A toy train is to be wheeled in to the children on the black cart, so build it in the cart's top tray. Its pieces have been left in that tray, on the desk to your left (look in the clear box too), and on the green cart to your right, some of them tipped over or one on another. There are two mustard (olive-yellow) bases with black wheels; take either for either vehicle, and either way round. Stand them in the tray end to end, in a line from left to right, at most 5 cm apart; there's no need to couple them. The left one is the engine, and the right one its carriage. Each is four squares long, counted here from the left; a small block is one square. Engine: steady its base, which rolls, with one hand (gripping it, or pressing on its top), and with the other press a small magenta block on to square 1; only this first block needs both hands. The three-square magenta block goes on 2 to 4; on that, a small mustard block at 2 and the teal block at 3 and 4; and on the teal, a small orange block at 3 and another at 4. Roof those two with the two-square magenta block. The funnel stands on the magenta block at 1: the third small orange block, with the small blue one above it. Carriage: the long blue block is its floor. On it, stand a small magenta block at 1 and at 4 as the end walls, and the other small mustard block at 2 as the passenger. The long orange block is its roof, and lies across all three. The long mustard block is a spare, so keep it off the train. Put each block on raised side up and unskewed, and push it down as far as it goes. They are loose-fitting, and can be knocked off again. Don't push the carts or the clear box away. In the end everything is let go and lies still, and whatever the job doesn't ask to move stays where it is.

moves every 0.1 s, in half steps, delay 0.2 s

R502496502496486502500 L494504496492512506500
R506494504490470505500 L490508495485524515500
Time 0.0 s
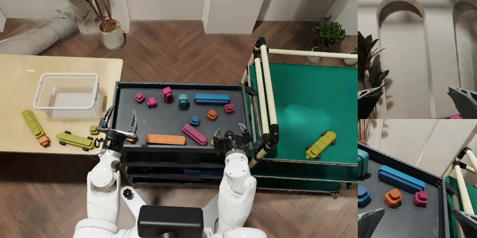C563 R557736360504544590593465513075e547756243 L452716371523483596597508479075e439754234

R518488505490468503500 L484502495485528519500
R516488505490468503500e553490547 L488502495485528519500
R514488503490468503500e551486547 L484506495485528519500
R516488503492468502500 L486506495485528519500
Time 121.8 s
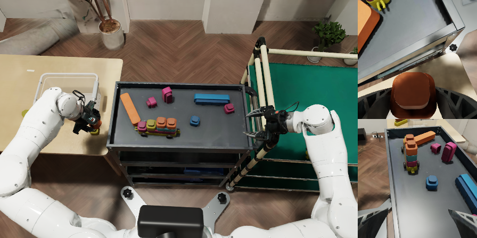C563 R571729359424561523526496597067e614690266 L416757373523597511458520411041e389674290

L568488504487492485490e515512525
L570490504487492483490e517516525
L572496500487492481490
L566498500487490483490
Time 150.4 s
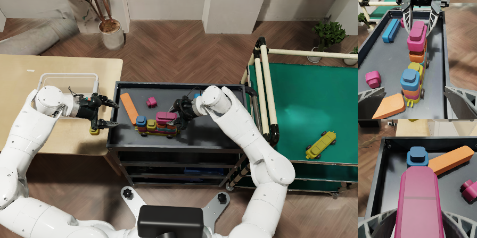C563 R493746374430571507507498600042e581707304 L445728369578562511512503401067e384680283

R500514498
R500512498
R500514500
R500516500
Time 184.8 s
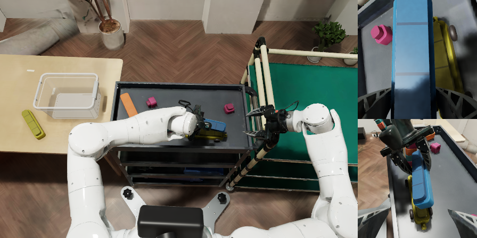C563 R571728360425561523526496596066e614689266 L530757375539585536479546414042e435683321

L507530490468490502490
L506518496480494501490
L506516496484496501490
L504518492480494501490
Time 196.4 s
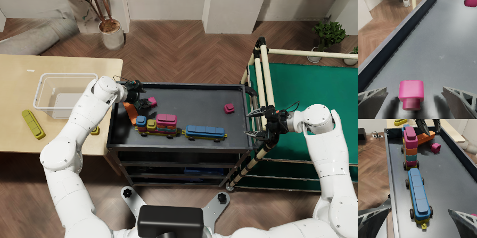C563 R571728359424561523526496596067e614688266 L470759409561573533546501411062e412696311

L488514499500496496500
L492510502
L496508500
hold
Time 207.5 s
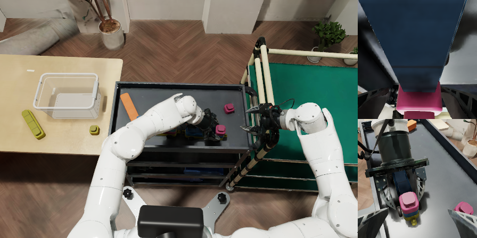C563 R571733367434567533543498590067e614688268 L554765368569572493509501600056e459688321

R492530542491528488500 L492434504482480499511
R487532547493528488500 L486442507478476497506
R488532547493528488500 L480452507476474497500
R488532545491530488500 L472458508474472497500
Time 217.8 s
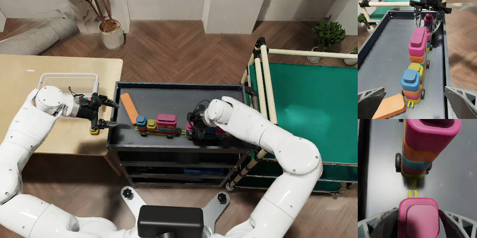C563 R518761372459589519508483598043e586668302 L445728369578562512512504401067e386671284

R498508502
R498512500
R498512500
R498508502
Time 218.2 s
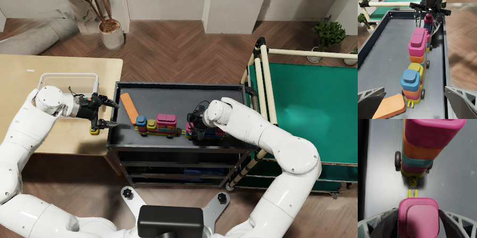C563 R518762372459589519508483598043e586668303 L445728369578562512512504401067e386671284

R500506500
R500506498
R500504498
R502504498
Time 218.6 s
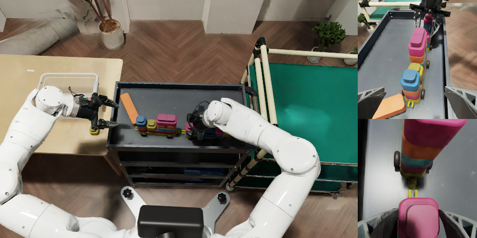C563 R518763372459589519508482598043e585669303 L445728369578562512512504401067e386672283

R502504498
R500504498
R500504498
R502504498
R502504498
R500504498
R500504498
R502504498
R502504498
R502504498500498498517 L482516501498484502500
R502504498500498498517 L466534504494470502500
R504474494500500498514 L458534500494468500500
R503438490 L462528500496470502500
R502430494 L470522502498476502500
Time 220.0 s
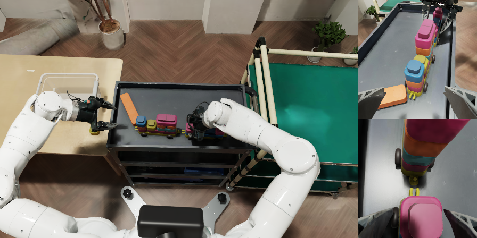C563 R519763372460590518507483598058e586668302 L441733369574564520525501403067e384673279

R522442491501502512509 L472520502498478500500
R543448488499504518509e557506451 L472524502496476500500
R555450489499506520505 L470526502496476500500
R526464495501502514500 L480514501498486500500
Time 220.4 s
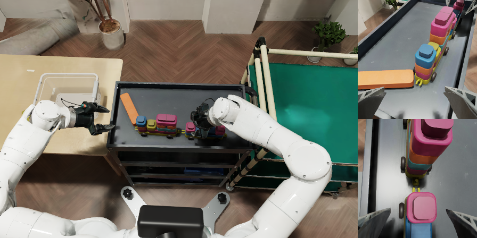C563 R523752369456588518509484598064e591665297 L435738370569566531542499409067e380677273

R534472496501504510500 L480514501498486502500
R550468491499504514500 L476520503498480502500
R566466490499506516500 L472526500498476500500
R544476496501502510500 L480516499498484500500
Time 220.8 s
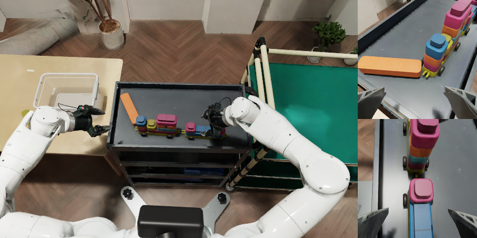C563 R531746367447583519513486598067e600667289 L430742370563568538553498415067e379679269

R544476498501502510500e526520469 L482514499498484500500
R556470493501504514500e530524458 L476520503498480502500
R568470494501506518500 L472524502496478500500
R542478496501504512500 L480518499496484500500
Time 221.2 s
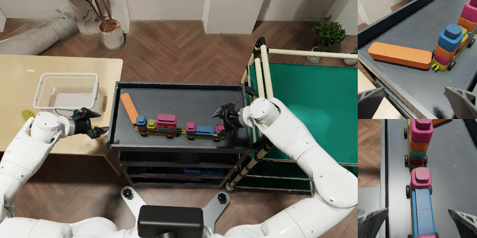C563 R542741364440578519517489598067e606669281 L426747370556570545564498423067e378682265

R544476498501504510500 L482518499498484500500
R554470491499504514500 L476522501496478500500
R570468494499508516500 L472528498494476500500
R544478496501504510500 L482520497498486500500
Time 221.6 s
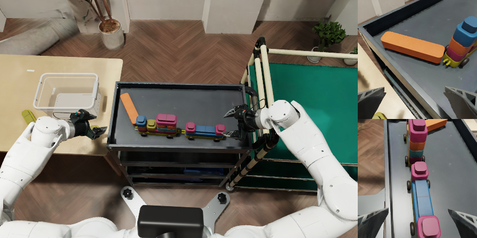C563 R553737362433572520520492598067e610673274 L421750371549571550574497432067e377684262

R544476496501504510500 L482520497498486502500
R556470491501502516500 L476524501496478502500
R570468494501506516500 L476528499496476500500
R546480498501504510500 L484520497496486500500
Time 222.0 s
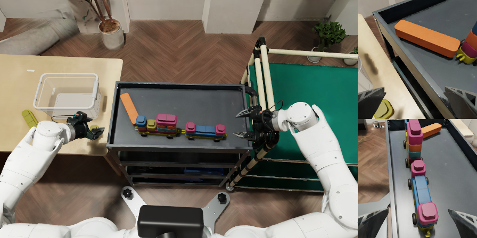C563 R563732360427566521523495597067e612675269 L417755371541573555582497443067e377685260

R518488503e504512496 L476526497494480502500
R502494502e502510498 L462536502494468504500
R500494502 L464544498492466502500
R500496502 L466542500494466502500
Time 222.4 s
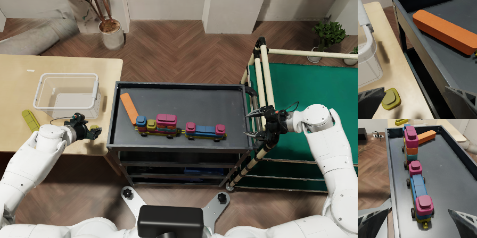C563 R571729359424561522525496597067e613677267 L411759372530575559591497458067e377686260

R500496502 L482526501496480502500
R500494502 L488524499494484502500
R500496500 L480524503496480504500
L482528501496482504500
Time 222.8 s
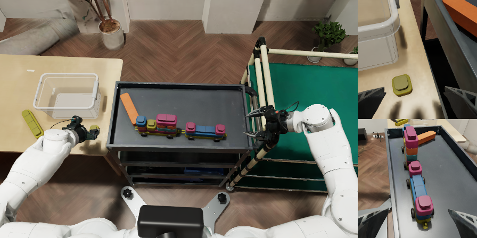C563 R571729359424561522526496597067e614677267 L405766372517578561597497477067e377685262

L490518501496488502500
L492516500496490500500e503506510
L492514502498488500500e503506510
L489532491494488502500
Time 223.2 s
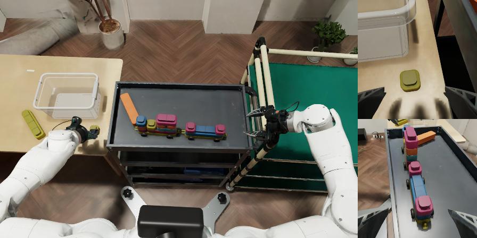C563 R571729359424561523526496597067e614677267 L402769373508579561599499488067e378684265

L494522496496490502500
L494510504498490502500
L494512500498490502500
L494512502498492500500
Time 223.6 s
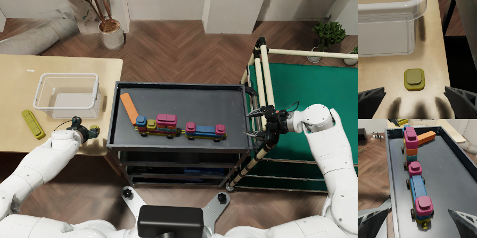C563 R571729359424561523525496597067e614677267 L401773373503580560600499496067e378684268

L496510500
L496504500
hold
hold
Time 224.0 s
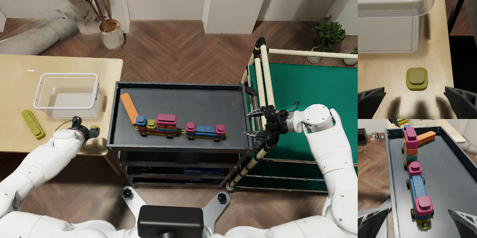C563 R571729359424561523525496597067e614677267 L400774374500581559600499500067e379684270

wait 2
L499528514496498500500
L500554528492498500500
L508554528490502503500
L510556530490502503500
L508562534490502501500
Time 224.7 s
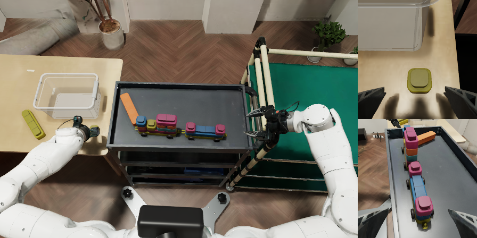C563 R571729359424561523525496597067e614677267 L399781377499583556600499503067e382683278

L509554528490502501500
L509552520494502500500
L507556516
L504546506e515530519
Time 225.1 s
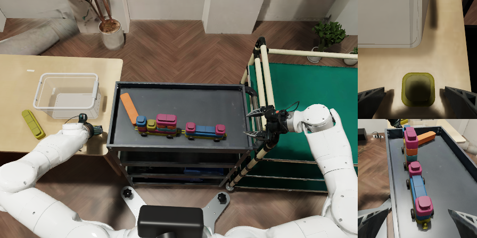C563 R571729359424561523525496597067e614677267 L400792383499586551600500503067e388685290

L506528502e508524508
L500516498498500500460
L500506498498500500460
L504498502500500500460
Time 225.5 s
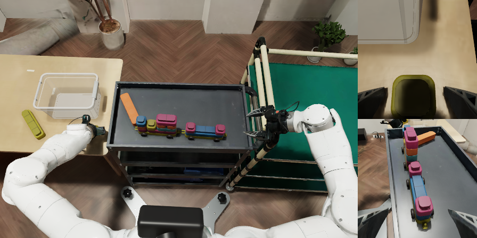C563 R571729359424561523525496597067e614677267 L400799384499586551600500502060e391689294

L502498502500500500460
L502498502500500500460
L502498502500500500460
L504462500500504498490
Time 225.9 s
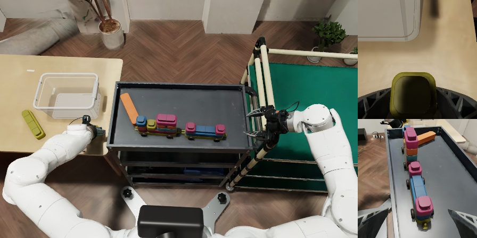C563 R571729359424561523525496597067e614677267 L400799384499587550600500502041e391689294

L504426498500508498490
L508396496504520496490
L517388487504530494490
L529386484504530494490
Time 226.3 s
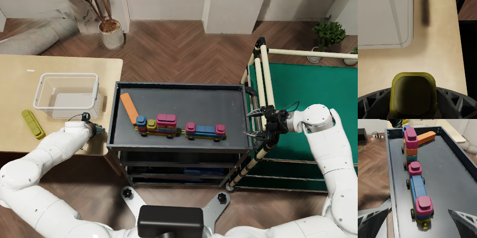C563 R571729359424561523525496597067e614677267 L403790383503587549600499495041e388686290

L539388486504530496490e471492439
L557396487504530496490e480498455
L563412485504528496490
L577422488502528498490
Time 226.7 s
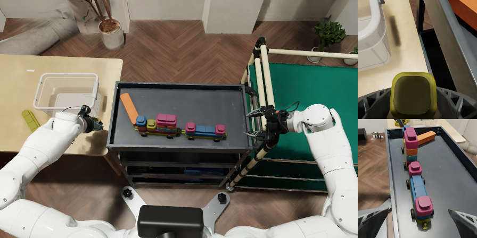C563 R571729359424561523525496597067e614677267 L412768380518587547596496471041e383681279

L586420495504528498490
L580440496504526500490
L568456496502520500490
L564464495500518500490
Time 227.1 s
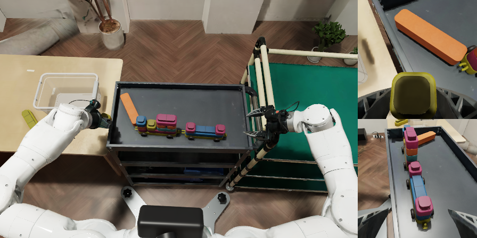C563 R571729359424561523525496597067e614677267 L427753377528586543588495453041e382678277

L546472498502514500490
L546476498502514502490
L556474497500516502490
L570466496502518500490
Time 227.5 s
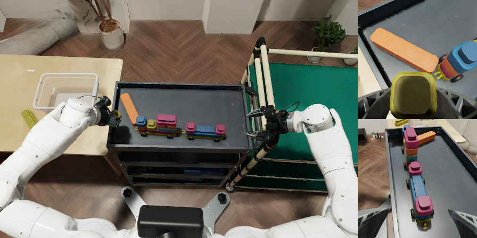C563 R571729359424561523525496597067e614677267 L439746376533585540582495443041e384676280

L548478497502512500490
L548482497500512502490
L560478495500516502490
L572470496502520500490
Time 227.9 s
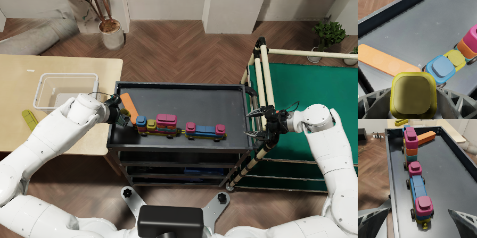C563 R571729359424561523525496597067e614677267 L450741375537585537576496435041e386673284

L548482497500514500490
L548484499502512502490e523468523
L558482499502514502490e532462528
L572472498502520504490
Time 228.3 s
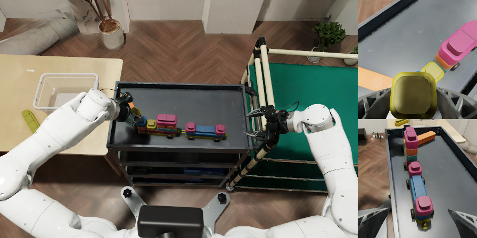C563 R571729359424561523525496597067e614677267 L461737374541585533568496427041e390669289

L550482499502514502490
L550488497502512502490
L562490497500516502490
L576488496500520502490
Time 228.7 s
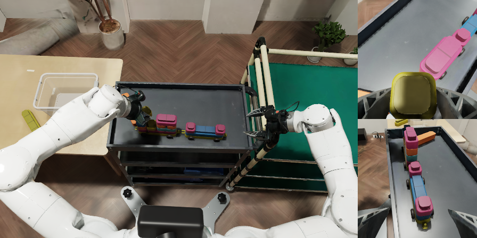C563 R571729359424561523525496597067e614677267 L473733374543585530561497421041e396664295

L550494497502514502490
L550500497502514502490e537474522
L562502497500516502490e548474527
L576496496502520502490
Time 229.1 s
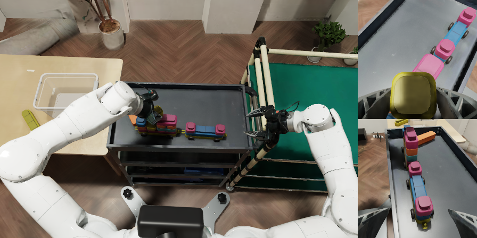C563 R571729359424561523525496597067e614677267 L484731373546585525552498414041e402661300

L554498497502514502490
L548510495500514502490
L562514497500518502490
L574518496500520502490
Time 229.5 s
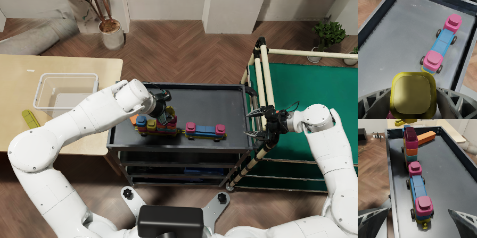C563 R571729359424561523525496597067e614677267 L496731373548585521542499409041e411658305

L552514495500514502490
L548522495500514502490
L556530499500518502490
L568538494500522502490
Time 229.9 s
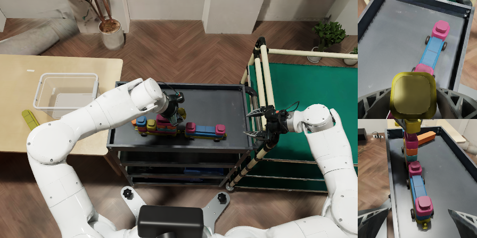C563 R571729359424561523525496597067e614677267 L508733372549586516531499405041e420658310

L548528495500516502490
L542534496500516502490
L546544500502520502490
L550554495500520504490
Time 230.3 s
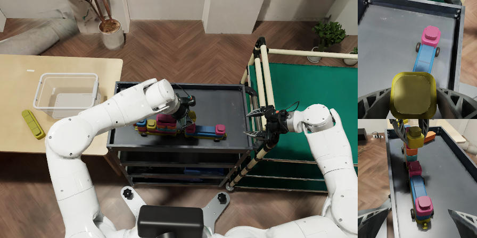C563 R571729359424561523525496597067e614677267 L519739372550586510519500402041e429661315

L538540494498514502490
L528536494500514502490
L520538499500514502490
L516538497500512502490e523530511
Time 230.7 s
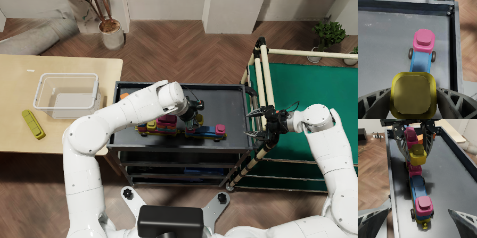C563 R571729359424561523525496597067e614677267 L527747372550586504507501400041e438665319

L512530497500508502490e514528507
L512524497498508500490
L510520499500506500490
L506518500500504500490
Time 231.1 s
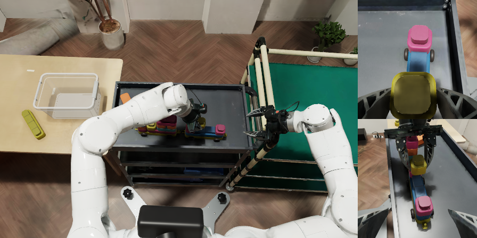C563 R571729359424561523525496597067e614677267 L530753372550587500499501400041e443670320

L506516500500506500490
L504516500
L506516498500504502490
L504512500
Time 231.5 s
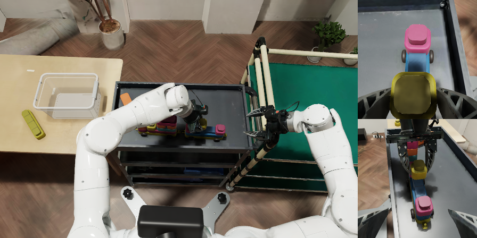C563 R571729359424561523525496597067e614677267 L532756372550587498495501400041e445672321

L502506500
L500504498
hold
hold
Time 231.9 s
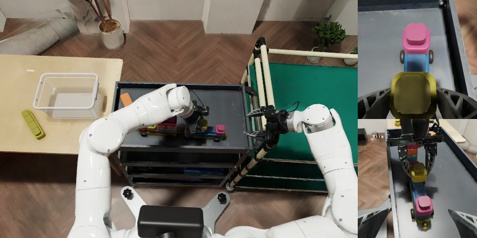C563 R571729359424561523525496597067e614677267 L532757371549587498494501400041e447673321

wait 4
L496504502
L492510502
L492518502
L496526502
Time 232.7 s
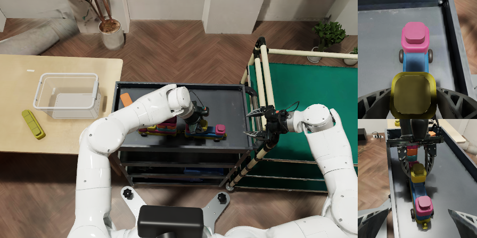C563 R571729359424561523525496597067e614677267 L532758371549587498493501400041e446674321

L498518500
L500516498
L502514500
L502518500
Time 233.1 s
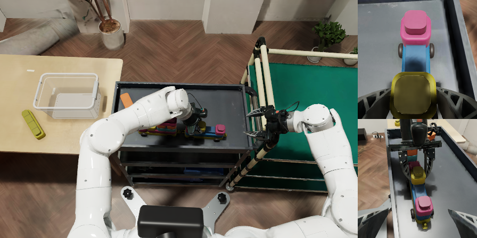C563 R571729359424561523525496597067e614677267 L531762372549587498494501400041e446676321

L502510500
L500510500
L500512500
L500516500
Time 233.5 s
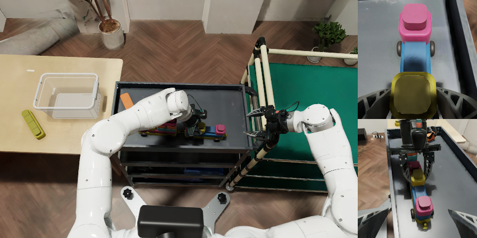C563 R571729359424561523525496597067e614677267 L531765372549587498494501400041e447677322

L502514500
L500508500
L500504498
L500504498
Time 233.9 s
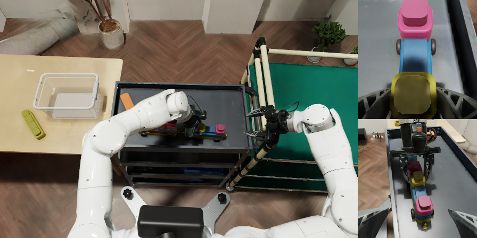C563 R571729359424561523525496597067e614677267 L531767372550587498494501400041e447679322

L500504498
L500504498
L500504498
L500504498
L500504498
L500504498
L500504498
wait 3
R472486500505496512500 L500504498500498500517
R446472499509492522500 L500504498500498500517
R448476497509492520500 L498502496498500500513
R448476497509492522500 L492466502
R442472495511492523500 L488438505
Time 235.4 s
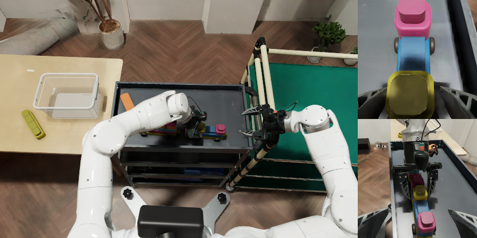C563 R564725359418552522523494597067e614678267 L531768371549587498494501400056e447678322

R446476495509492520500 L490430509
R448476495509492520500 L481438521502506502500
R446476497509492522500 L470444534502510506500
R444476497509492522500 L466444546504510506500
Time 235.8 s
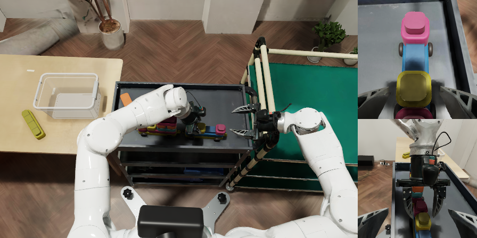C563 R553719359410537521519489598067e614679268 L529758372549587497493500400056e445673321

R466486498507494514500 L483462527502508504500
R464486498507494514500 L480468531504508506500
R452480499509494518500 L468466536509514510500
R444480495509492520500e495520518 L461460548511512509500
